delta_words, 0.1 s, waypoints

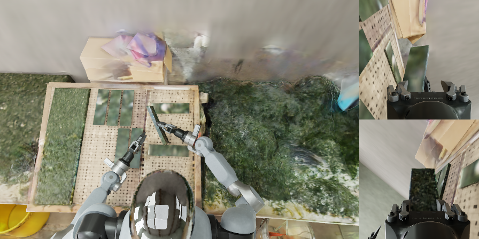R -103 1036 692, -88 -4 47, 27 77 58, 52. L -164 1037 608, 54 -23 81, 5 -95 -30, 72. Camera 1269, 2 82 57, 100 -2 0

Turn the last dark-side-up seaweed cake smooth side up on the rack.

R left 9 up 11 near 9 tipnear 6 cw 4 tipleft 8 close 16 L right 5 down 2 near 8 cw 1 tipright 4 open 1
